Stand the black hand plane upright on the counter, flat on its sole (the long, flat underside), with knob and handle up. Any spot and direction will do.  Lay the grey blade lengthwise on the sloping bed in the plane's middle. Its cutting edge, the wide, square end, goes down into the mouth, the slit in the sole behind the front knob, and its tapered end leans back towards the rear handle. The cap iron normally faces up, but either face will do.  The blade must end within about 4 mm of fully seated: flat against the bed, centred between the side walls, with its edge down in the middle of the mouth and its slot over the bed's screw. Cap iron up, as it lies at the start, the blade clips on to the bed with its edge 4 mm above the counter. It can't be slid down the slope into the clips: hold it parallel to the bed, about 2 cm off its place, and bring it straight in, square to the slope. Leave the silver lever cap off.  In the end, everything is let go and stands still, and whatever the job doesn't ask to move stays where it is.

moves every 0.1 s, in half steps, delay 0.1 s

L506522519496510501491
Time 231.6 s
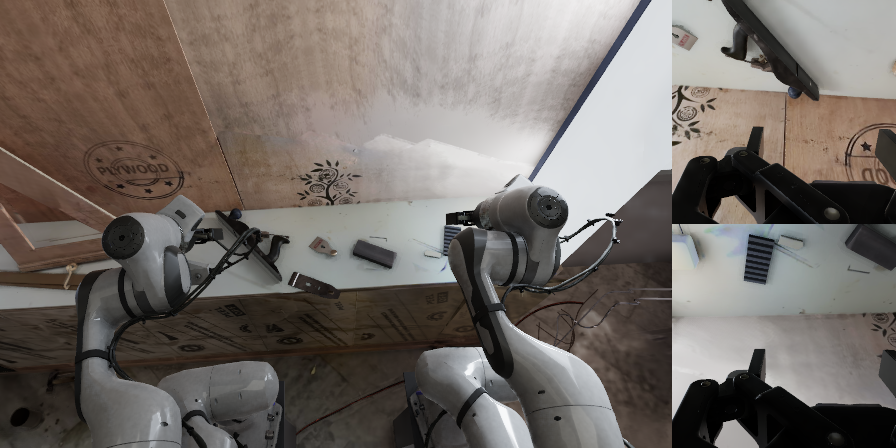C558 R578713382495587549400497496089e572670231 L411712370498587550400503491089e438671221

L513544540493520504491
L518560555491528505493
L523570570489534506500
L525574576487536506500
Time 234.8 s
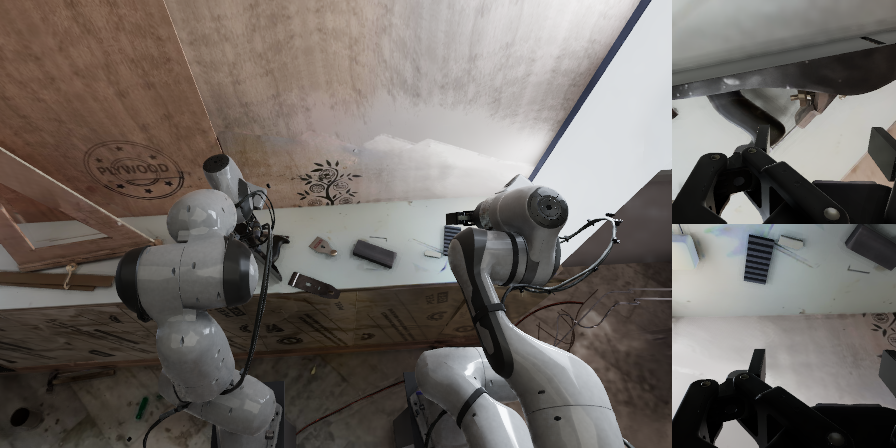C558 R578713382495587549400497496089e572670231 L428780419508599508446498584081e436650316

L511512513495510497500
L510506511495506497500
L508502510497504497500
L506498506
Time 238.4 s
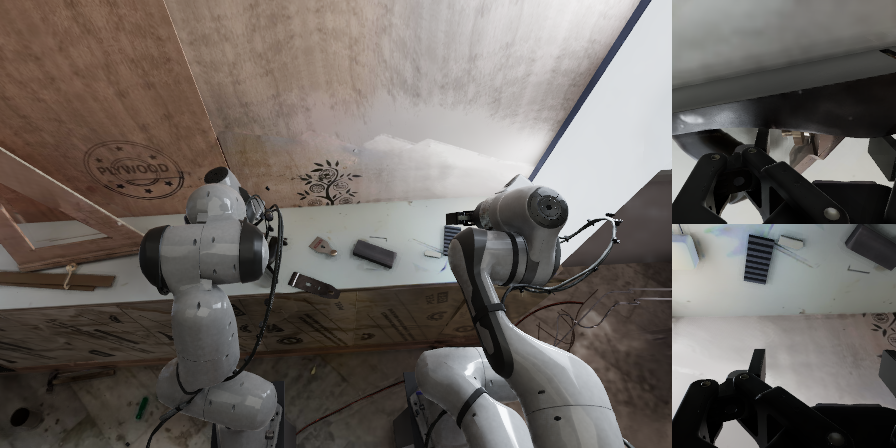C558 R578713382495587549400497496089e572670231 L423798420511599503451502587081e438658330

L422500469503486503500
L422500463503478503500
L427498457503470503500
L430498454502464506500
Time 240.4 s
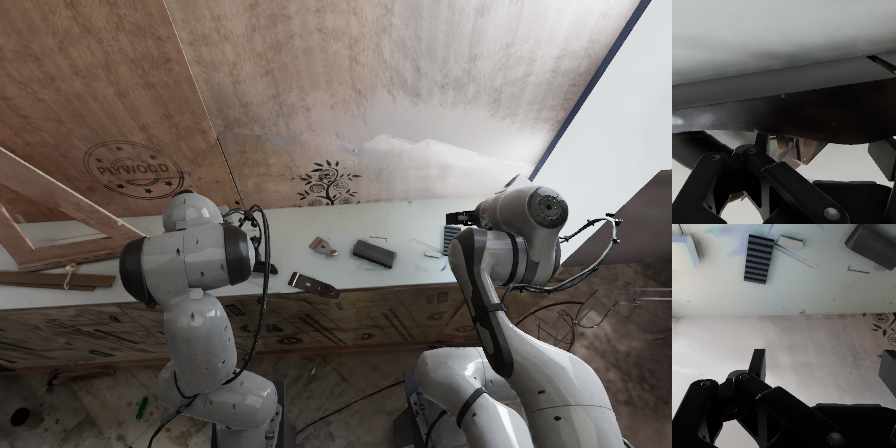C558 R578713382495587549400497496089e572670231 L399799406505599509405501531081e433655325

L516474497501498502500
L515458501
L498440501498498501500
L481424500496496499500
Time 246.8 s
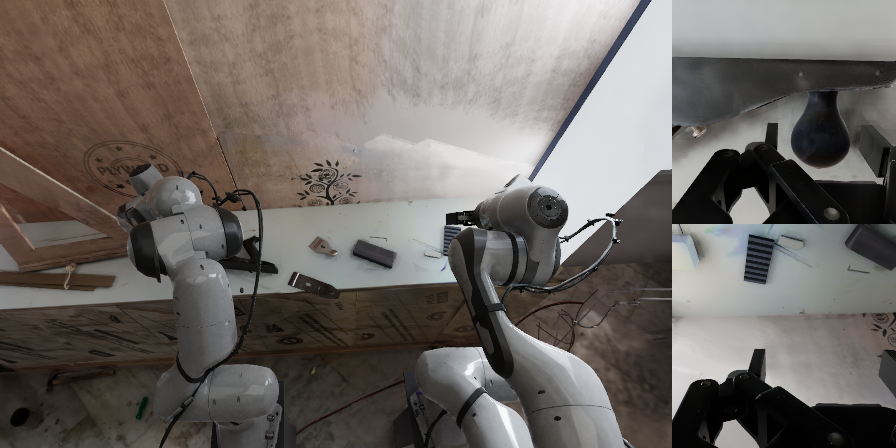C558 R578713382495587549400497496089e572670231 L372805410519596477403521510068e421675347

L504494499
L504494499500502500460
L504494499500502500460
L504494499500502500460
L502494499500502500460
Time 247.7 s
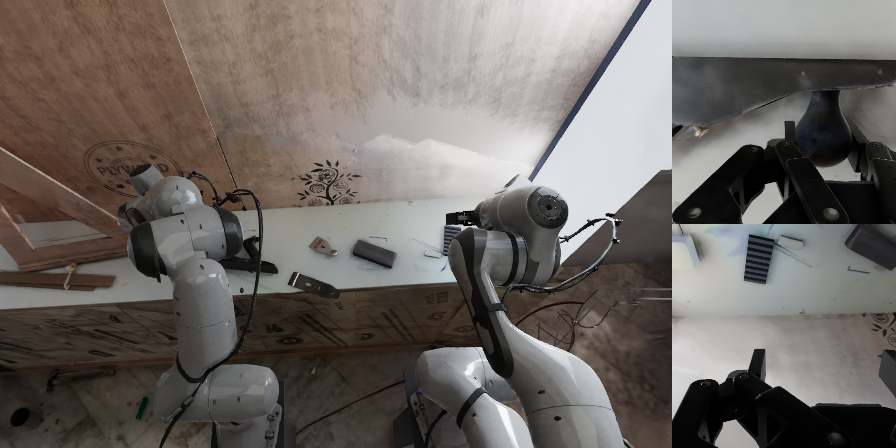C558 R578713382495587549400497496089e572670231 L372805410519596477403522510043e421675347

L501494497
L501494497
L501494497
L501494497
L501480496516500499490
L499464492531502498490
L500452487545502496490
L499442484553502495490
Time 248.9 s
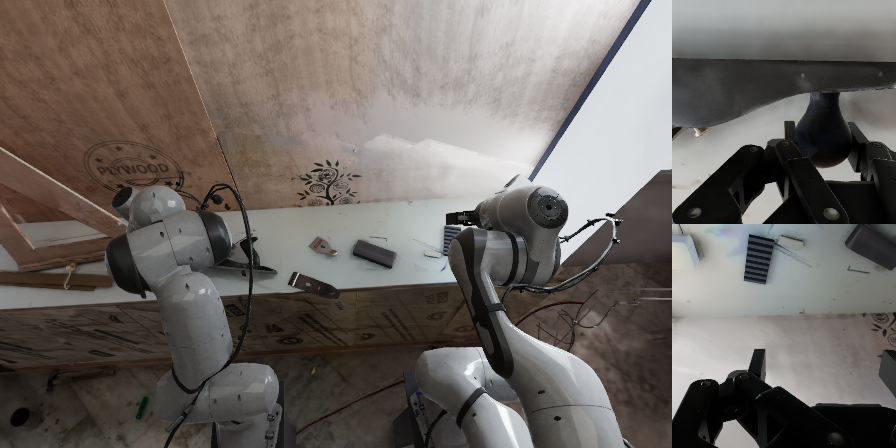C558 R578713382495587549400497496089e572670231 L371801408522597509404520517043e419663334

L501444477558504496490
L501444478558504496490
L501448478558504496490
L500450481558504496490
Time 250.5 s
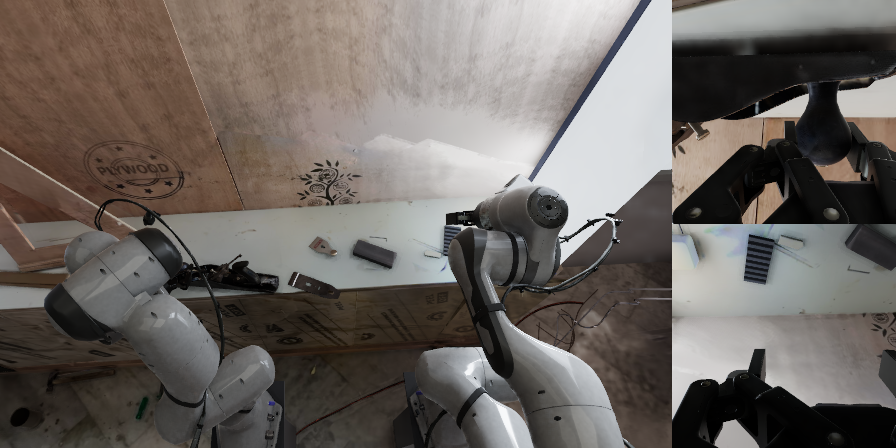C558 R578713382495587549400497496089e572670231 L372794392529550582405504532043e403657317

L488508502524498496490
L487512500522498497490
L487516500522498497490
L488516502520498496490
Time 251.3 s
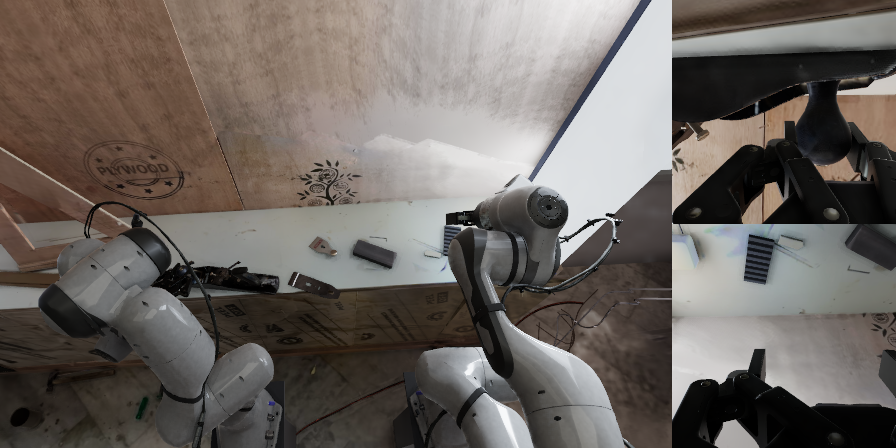C558 R578713382495587549400497496089e572670231 L371795390530535589405500532043e397661320

L488516508
L488516508
L488516508
L488516508
L487516506
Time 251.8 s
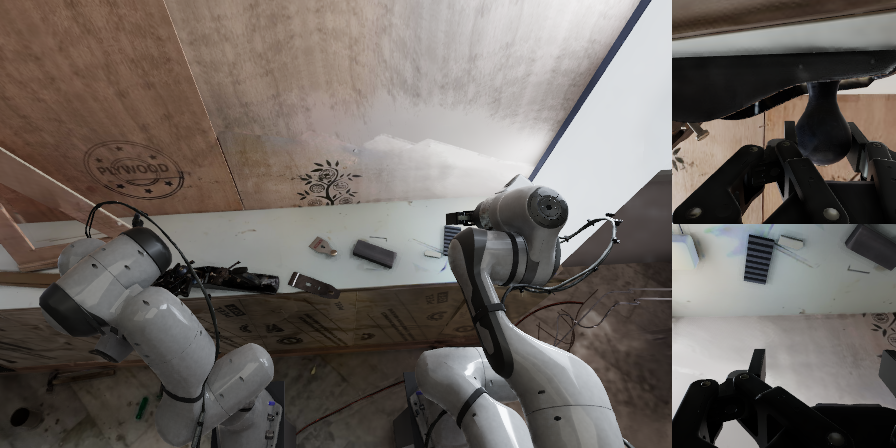C558 R578713382495587549400497496089e572670231 L371795390530534589405500532043e397662320

L487516506
L487516506
L487516506
L487516506
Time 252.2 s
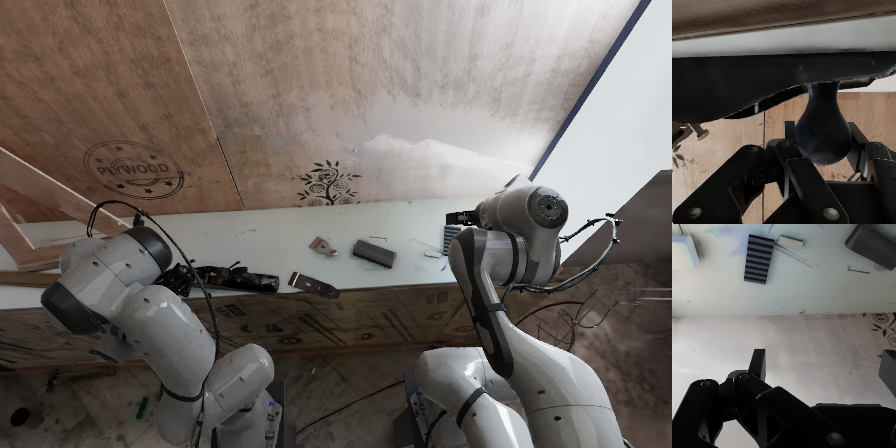C558 R578713382495587549400497496089e572670231 L371795390530533590405500532043e396662321

L487516506
L489516506496500499526
L489516506496500499526
L489516506496500501526
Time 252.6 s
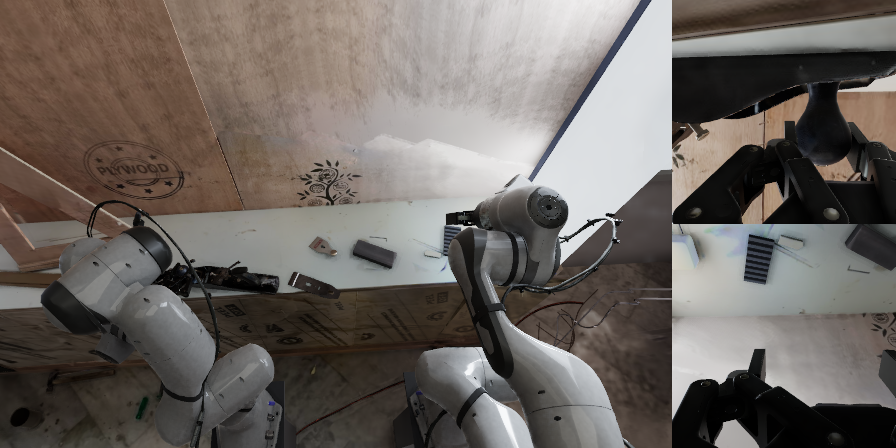C558 R578713382495587549400497496089e572670231 L371795390530533590405500532046e396663321

L491516505496500499519
L494510502496500499510
L496504501
hold
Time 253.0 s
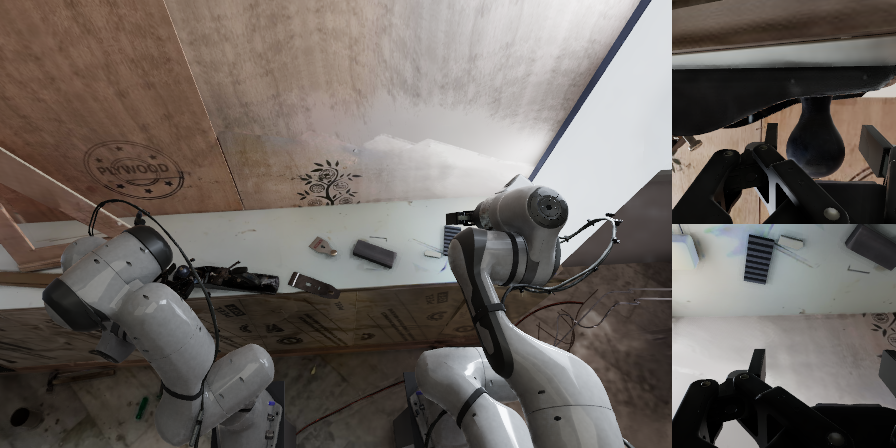C558 R578713382495587549400497496089e572670231 L370797391530533590405500531069e395664323

hold
hold
hold
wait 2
L503492495
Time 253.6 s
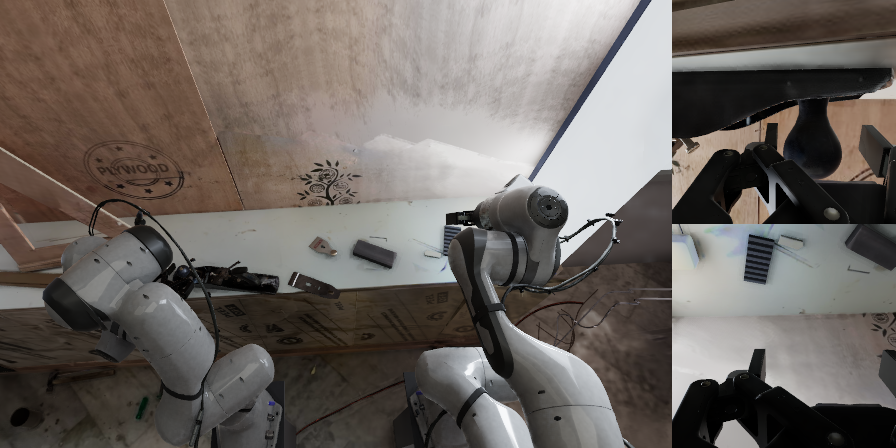C558 R578713382495587549400497496089e572670231 L370797391529534589405500531069e395664323

L503486491502502499500
L501474478
L499460466
L502440449
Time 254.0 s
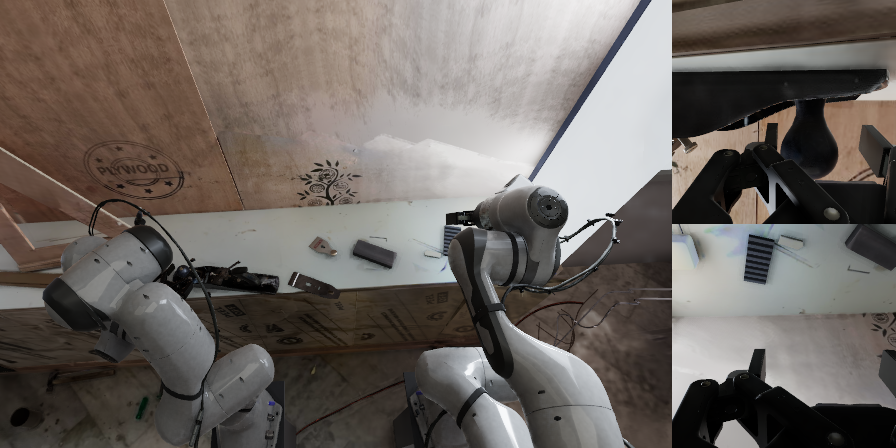C558 R578713382495587549400497496089e572670231 L369797390529535589405500531069e396663322

L506424435504504501500
L525410437502510506500
L546402443499516511500
L577398458496524518500
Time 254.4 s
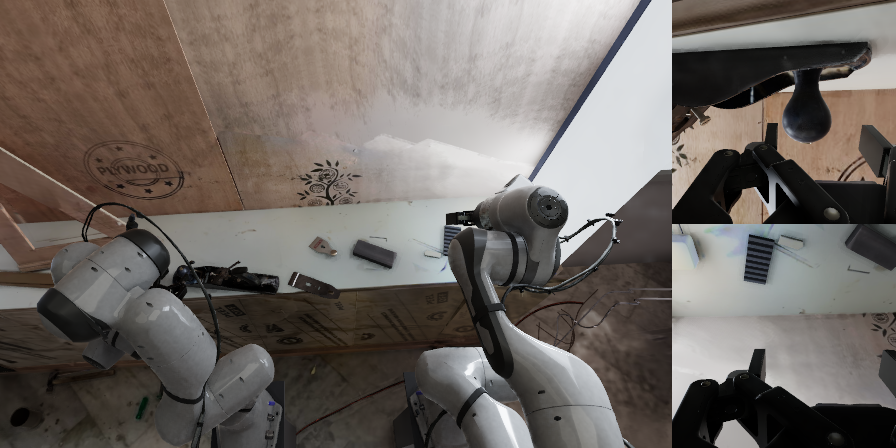C558 R578713382495587549400497496089e572670231 L368791383531536588406498534069e399658316

L600396471492532526500
L620398481487536532500
L630402484486538534500
L630418484486538534500
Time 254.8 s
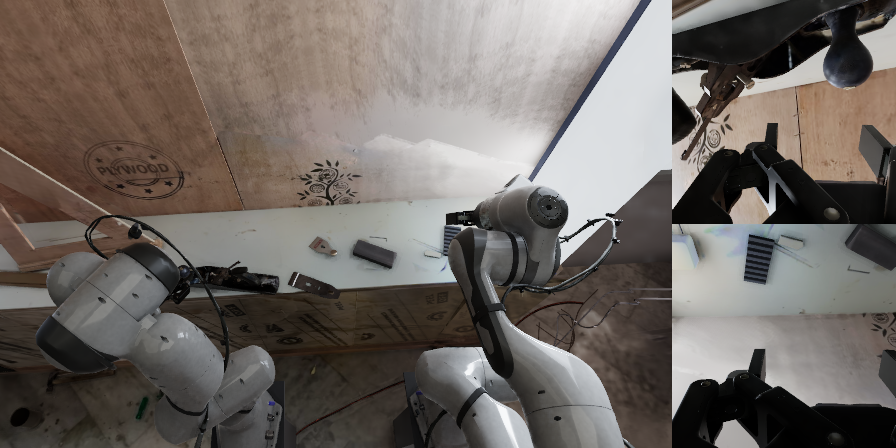C558 R578713382495587549400497496089e572670231 L379779381539545580413489548069e411649302

L625434482488538533500
L596456479492530526500
L594472477490530527500
L596486477488532527500
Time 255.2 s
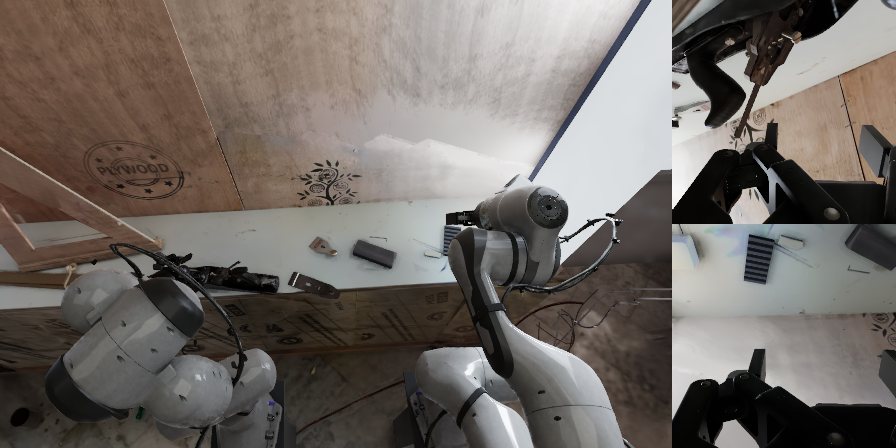C558 R578713382495587549400497496089e572670231 L394770381544556570424480562069e424644285

L580492480489528523500
L585492482487530525500e536504431
L589494481486532528500e536506429
L574494482489526525500
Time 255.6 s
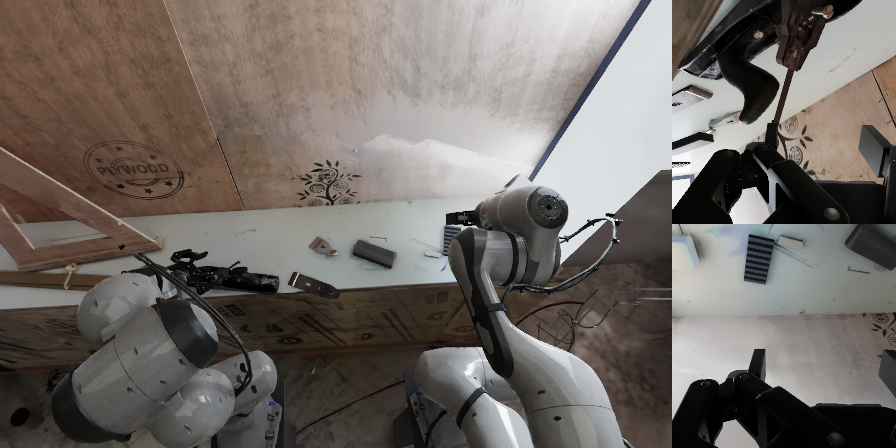C558 R578713382495587549400497496089e572670231 L405769380546565561436476573069e429643278

L583496483490528527500
L586502480489532529500
L571506479489528525500
L577510479487530525500
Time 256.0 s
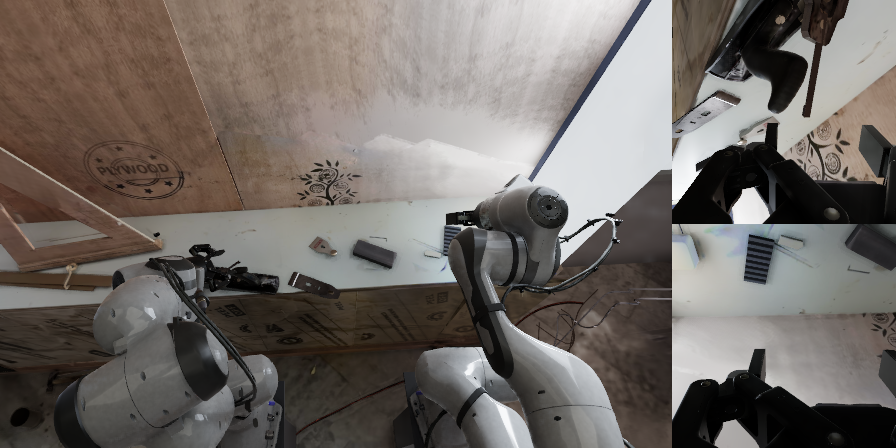C558 R578713382495587549400497496089e572670231 L417769381545574551450474582069e433644272

L580518480486532528500
L567518480489526525500
L573520480488530527500
L577524479487532530500
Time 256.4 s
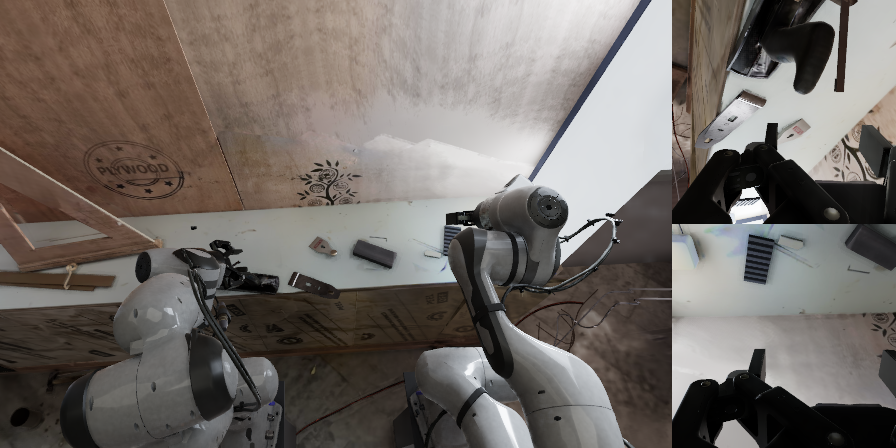C558 R578713382495587549400497496089e572670231 L426770380542580542463473589069e435644270

L563522479487528525500
L570524481486530528500
L572526481485532530500
L559524482487526525500
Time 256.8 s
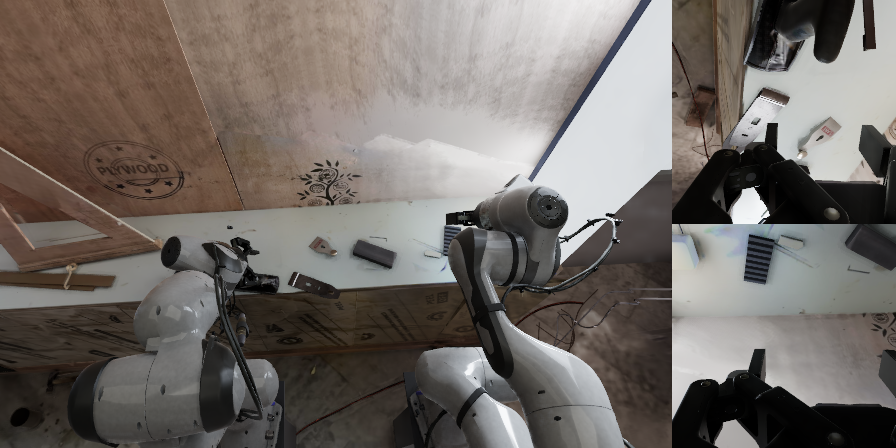C558 R578713382495587549400497496089e572670231 L438772379537588531480475595069e438644270

L565532487487528525500
L568542490486530528500
L558542491485528526500
L564552496485528524500
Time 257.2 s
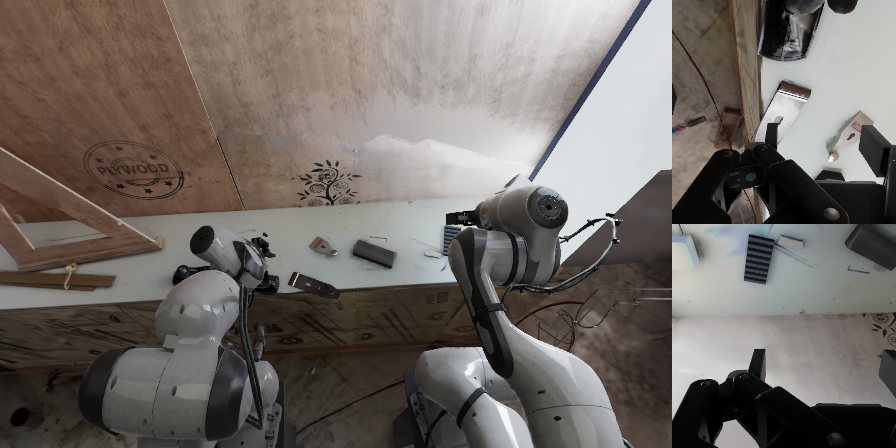C558 R578713382495587549400497496089e572670231 L449775378528593523496478597069e441644272

L566560497483530525500
L565562498485528524500
L569568498483530525500
L567570499482530523500
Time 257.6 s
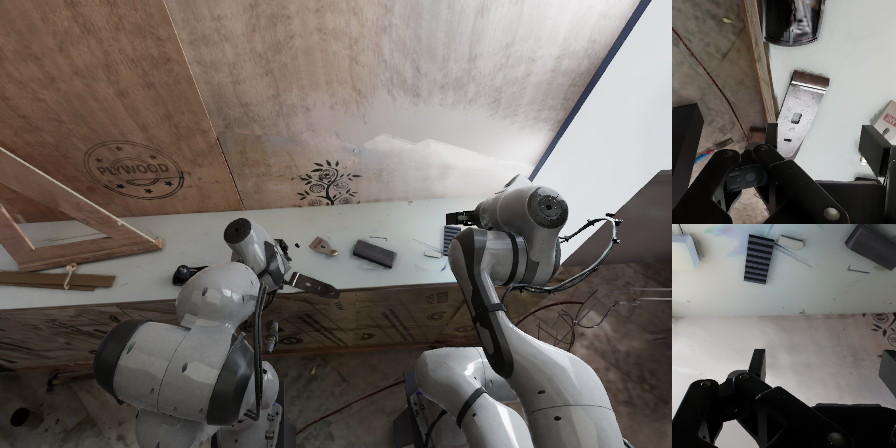C558 R578713382495587549400497496089e572670231 L459780377519597514511483598069e442644279

L561568499484528522500
L542554501486520515500
L534548501487516513500
L528542501489516510500
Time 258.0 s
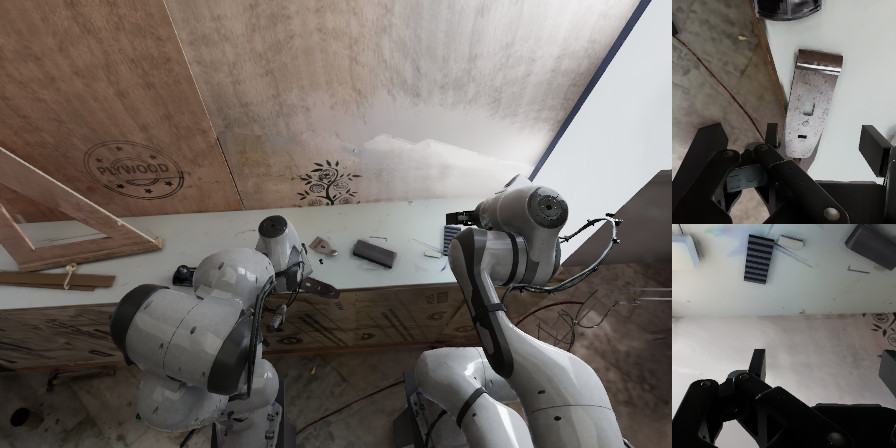C558 R578713382495587549400497496089e572670231 L468788377509599508523490597069e443644290

L525538500489514510500
L523534499490514509500
L518532498490512508500
L514528497492510507500
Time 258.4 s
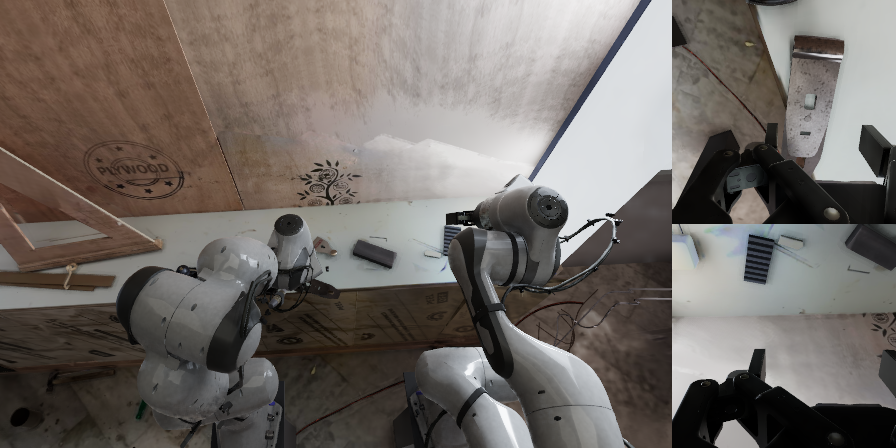C558 R578713382495587549400497496089e572670231 L472791377505600504529494595069e442645297

L511526496492510507500
L509524497492510507500
L509524495492510507500
L507520496492508507500
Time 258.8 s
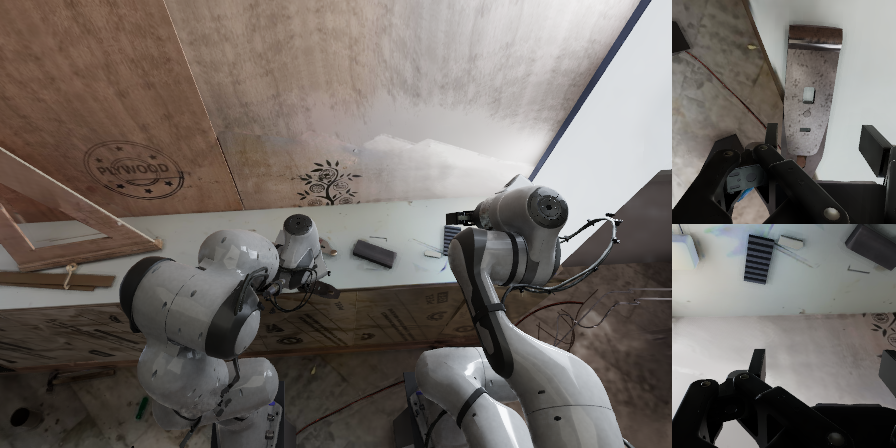C558 R578713382495587549400497496089e572670231 L475794378502600503533496594069e441646302

L502516493491506505500
L497512492493506504500
L495510491493506504500
L492508490493504504500
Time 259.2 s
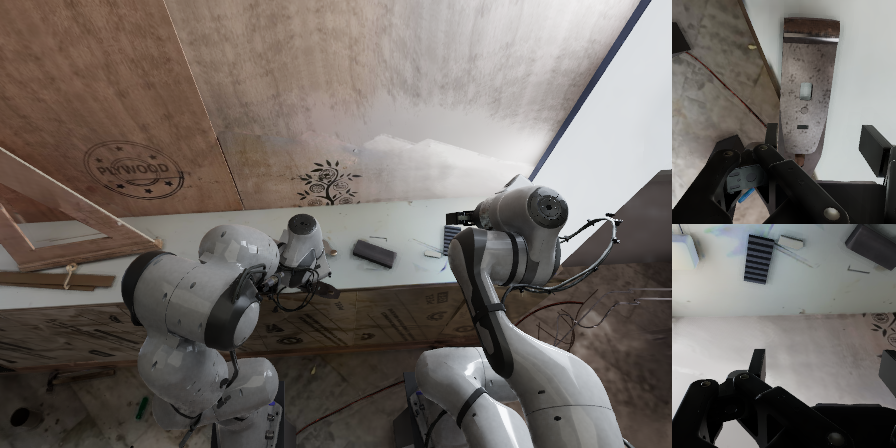C558 R578713382495587549400497496089e572670231 L477795378502600503534497594069e440646305

L491508490493504504500
L491508490493504504500
L491508490493504504500
L491508490493504504500
L491508490493504504500
L491508492495504504500
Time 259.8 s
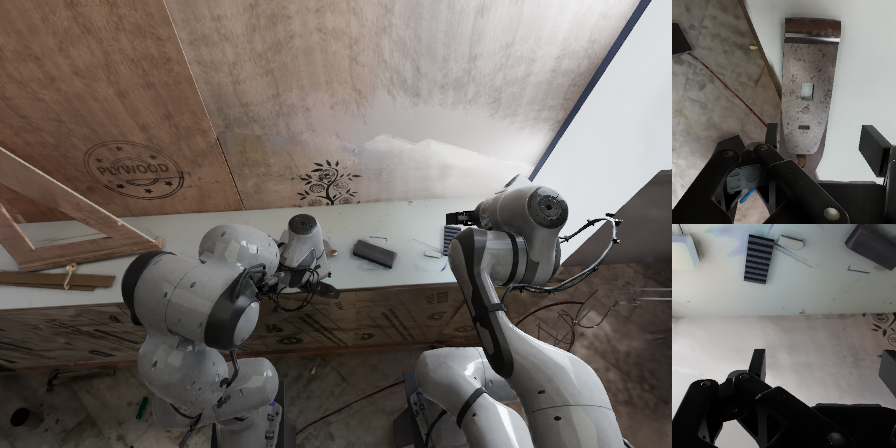C558 R578713382495587549400497496089e572670231 L477795378502600502534497594069e440646305

L494504496
L497502499
hold
hold
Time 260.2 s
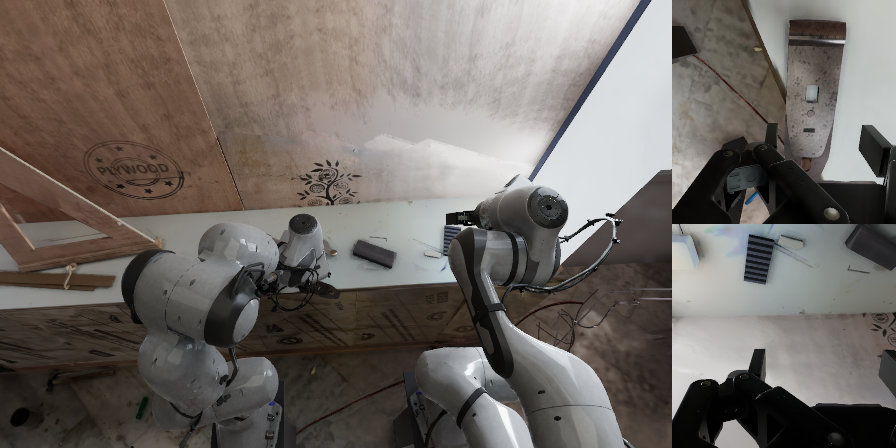C558 R578713382495587549400497496089e572670231 L476796377500600500535499594069e440647306

hold
L497500499
L494520500
L492536503
L494536502
L497542505
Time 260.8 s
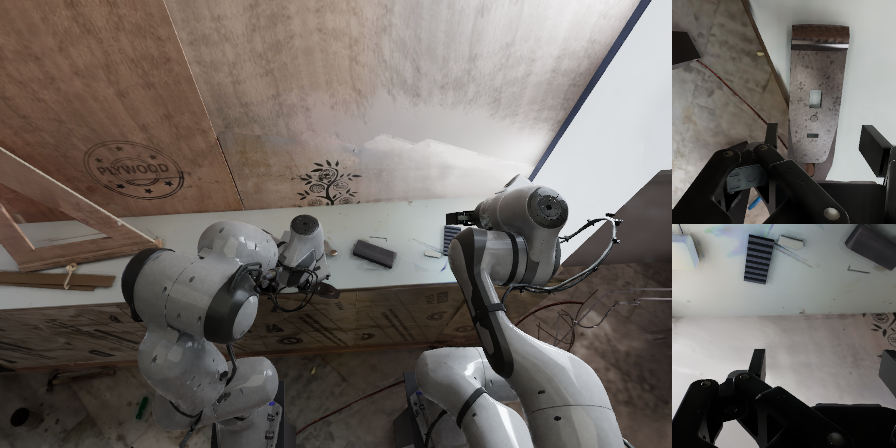C558 R578713382495587549400497496089e572670231 L475798377498600500536501593069e439647308

L501540508
L501536508
L504532507
L508528506
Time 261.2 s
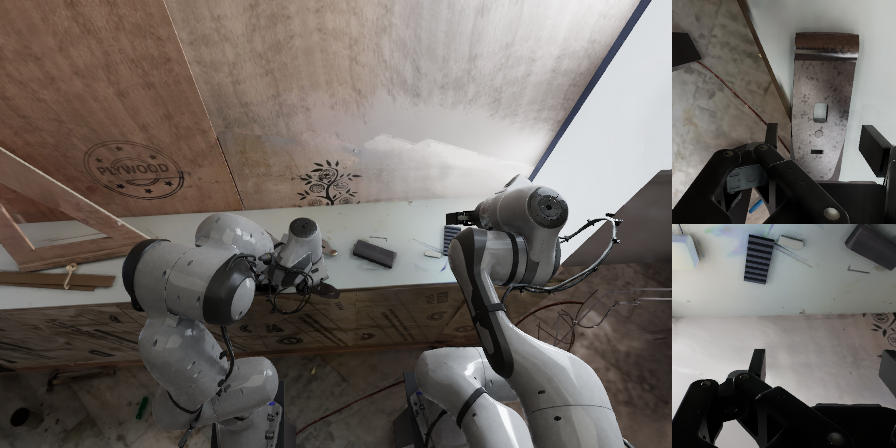C558 R578713382495587549400497496089e572670231 L473803377498600499536502593069e437649314

L510524505
L511522503
L509522503
L509520503
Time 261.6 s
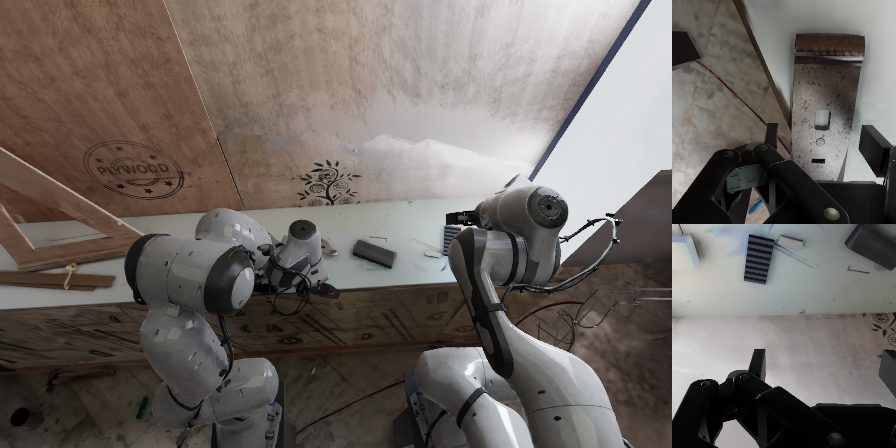C558 R578713382495587549400497496089e572670231 L473806377499600499535502593069e436651318

L509516503
L509510503
L509506503
L508502504
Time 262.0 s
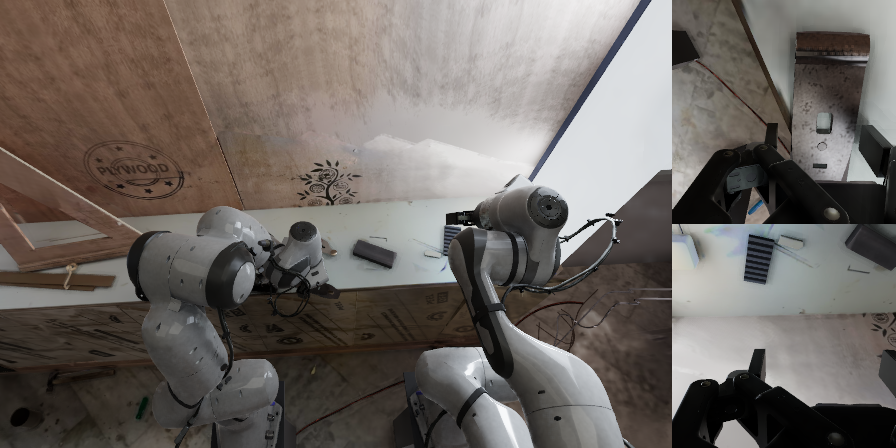C558 R578713382495587549400497496089e572670231 L473808377499600499535502594069e436652320

L508502504
L507502502
L507502502
L507502502
L507502502
L505502503
L504502501
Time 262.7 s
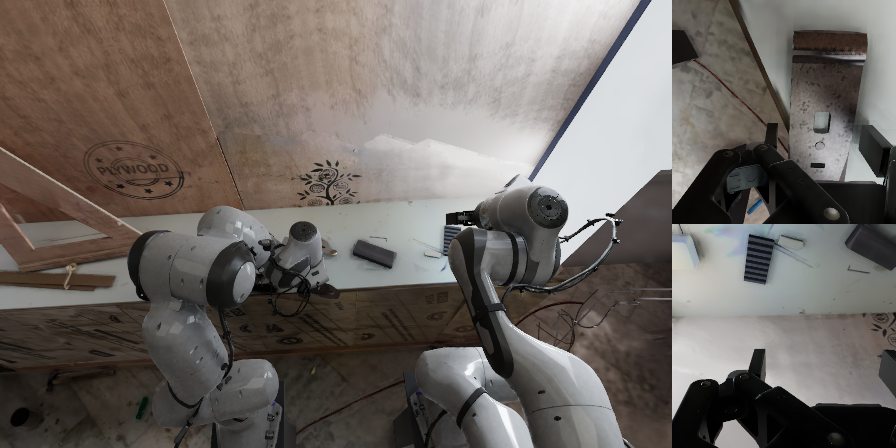C558 R578713382495587549400497496089e572670231 L474808378499600499535501594069e436652321

hold
hold
hold
hold
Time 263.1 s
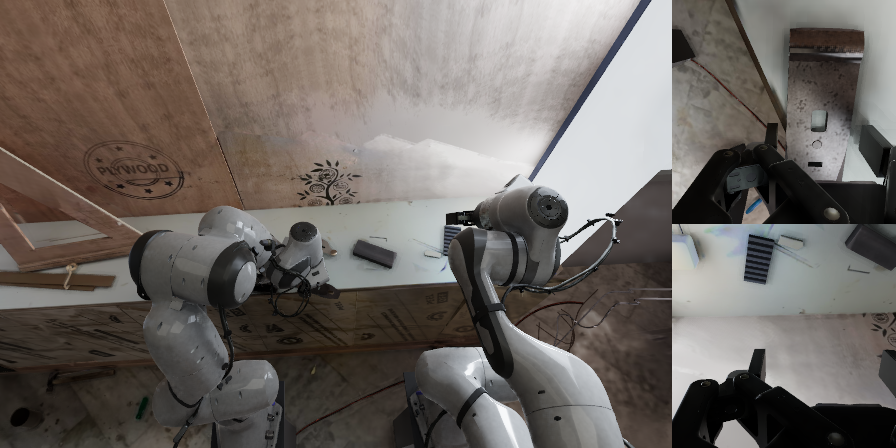C558 R578713382495587549400497496089e572670231 L474808378500600500536500593069e436652321

L501500496
L499500496
L499500496
hold
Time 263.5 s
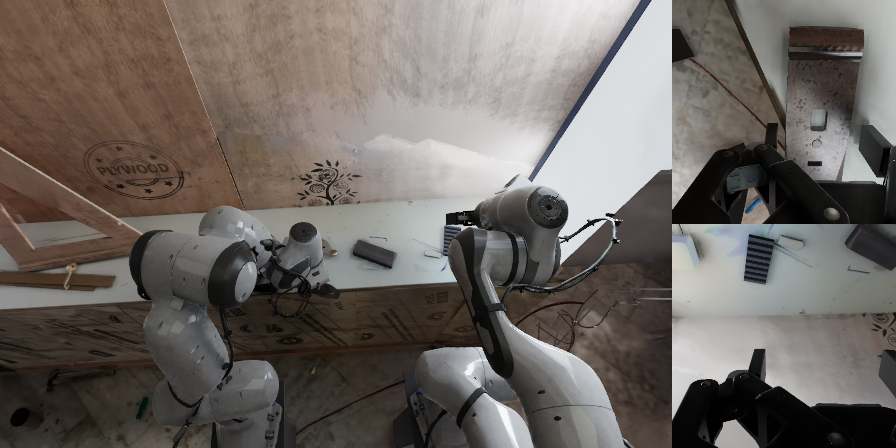C558 R578713382495587549400497496089e572670231 L474808378500600500536500593069e436653321

hold
L499500496500502500460
L499500496500502500460
L499500496500502500460
L498500494498502501460
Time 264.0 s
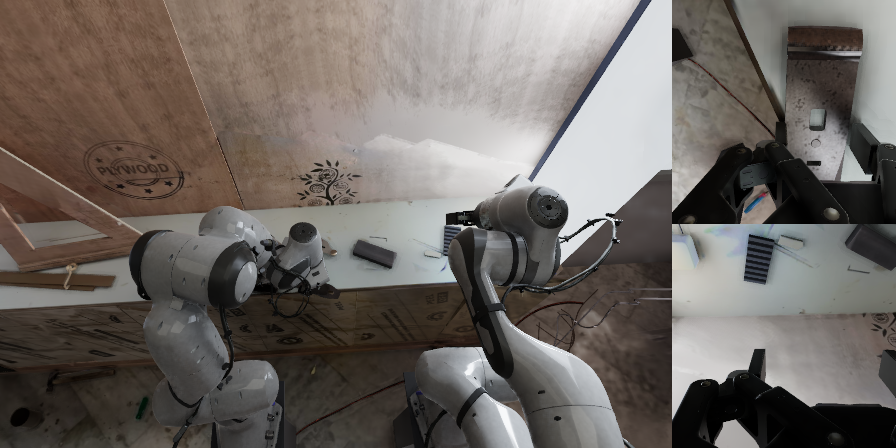C558 R578713382495587549400497496089e572670231 L475808378500600501536499593053e436652321

L499498496498502501460
L499498498498500501460
L499498498498500501460
hold
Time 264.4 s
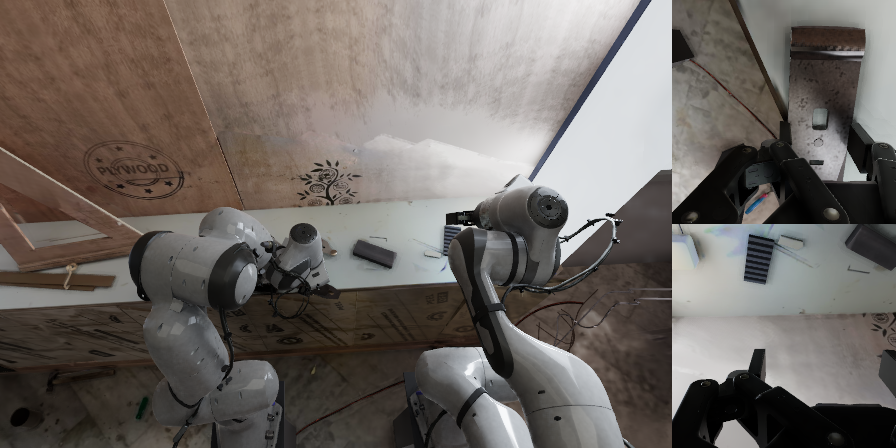C558 R578713382495587549400497496089e572670231 L474808377500600501536500593050e437652320

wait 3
L497478499
L496460499
L484426508
L466396518
L444366529503504503490
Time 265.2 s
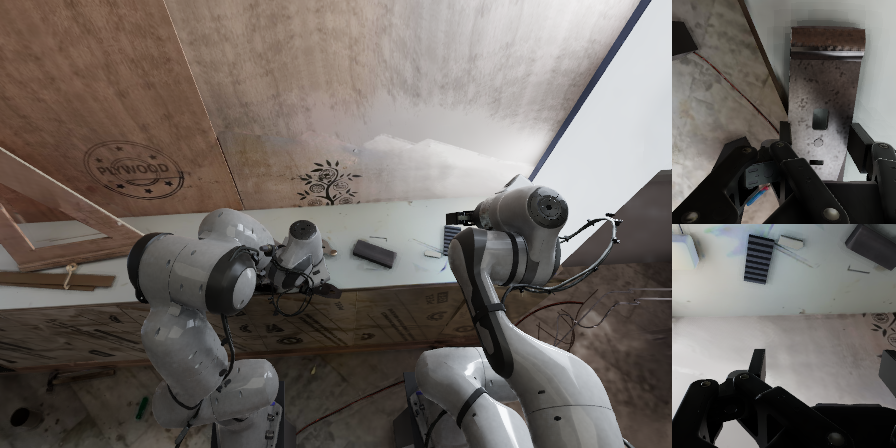C558 R578713382495587549400497496089e572670231 L475805377502600498535501594050e437650316

L430348531506504504490
L425338533506504506490
L426334531506504506490
L446376520504504505490
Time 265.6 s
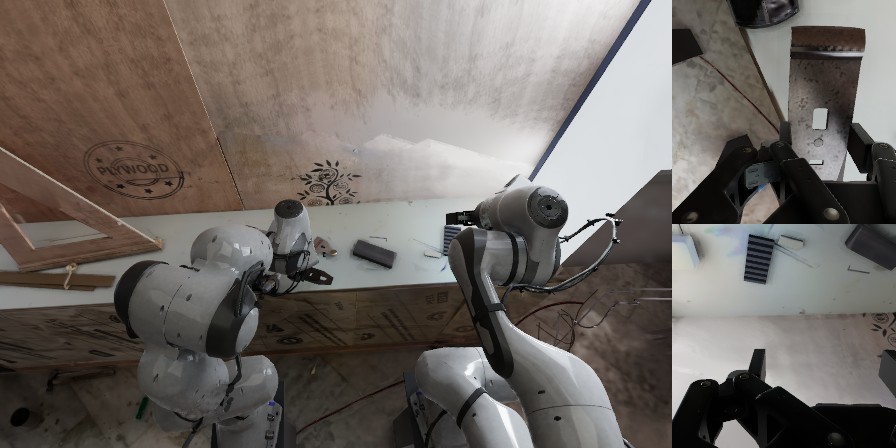C558 R578713382495587549400497496089e572670231 L469789381502600498535501594050e440645301

L466420511503504503490
L482462504
L492484501
L494492500
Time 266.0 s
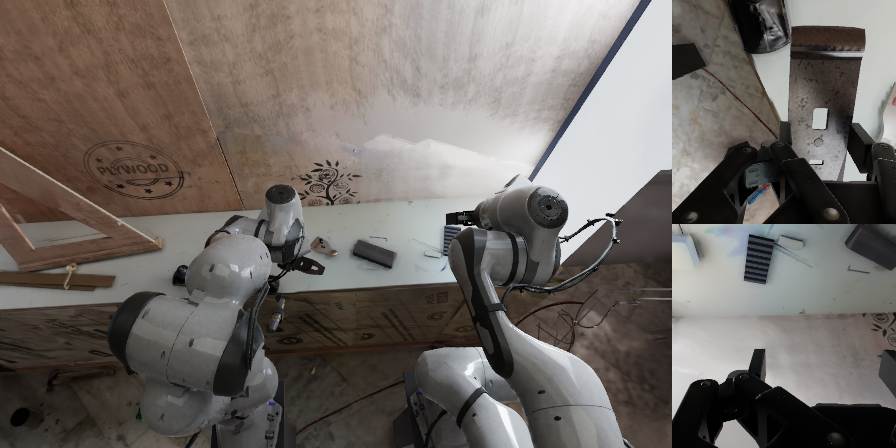C558 R578713382495587549400497496089e572670231 L463775384499600500536500593050e444644287

L494492500
L494492502
L494492502
L494492502
L494492502
L494492502
L492492503
L492492503
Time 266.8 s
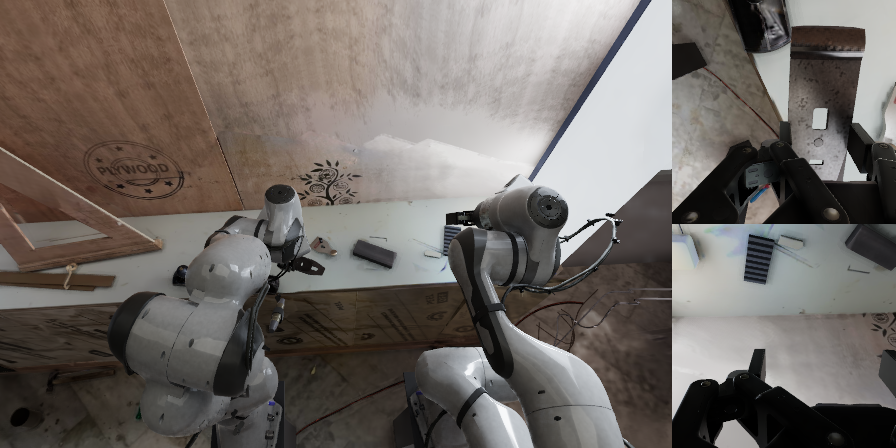C558 R578713382495587549400497496089e572670231 L463775384500600499536501593050e444644287

L495492504
L499492503
L499492503
L501492502
L474478504499496492490
L447464507497494484490
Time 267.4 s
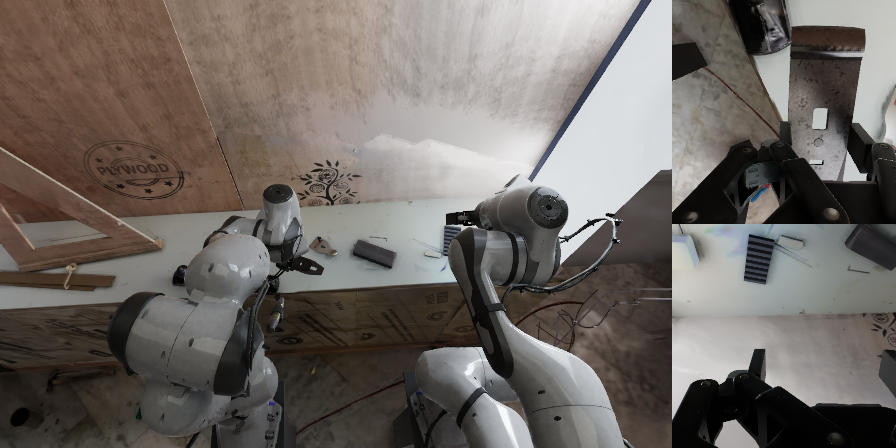C558 R578713382495587549400497496089e572670231 L462775384500600499536501593050e443644287

L423452511497492478490
L435458509499494484490
L435456509499494484490
L439456506496492482490
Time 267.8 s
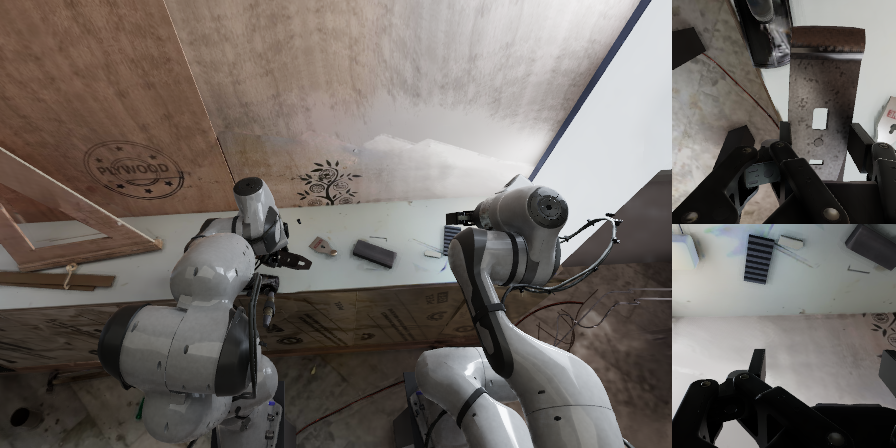C558 R578713382495587549400497496089e572670231 L452770385510599497533499595050e442644285

L429452507495492478490
L444462508496494482490
L438464510496492480490
L436466511495492478490
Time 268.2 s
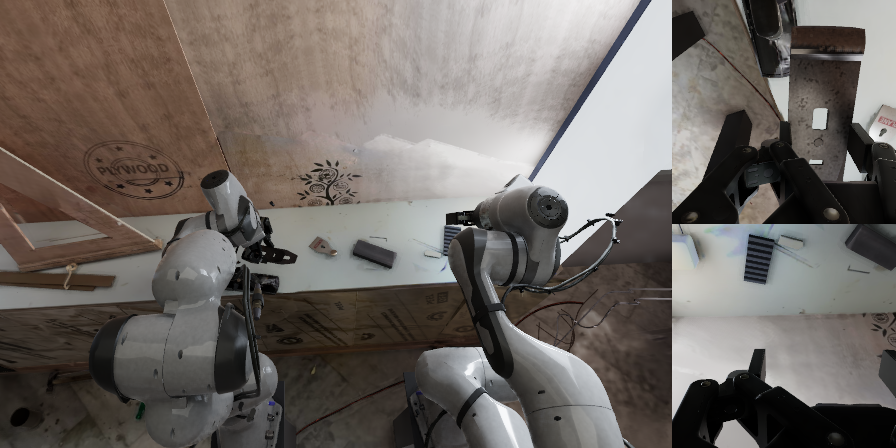C558 R578713382495587549400497496089e572670231 L443765385520598496529498596050e440643283

L426462512494490477490
L412472514493490473490
L406486516492488471490
L411500519491490472490
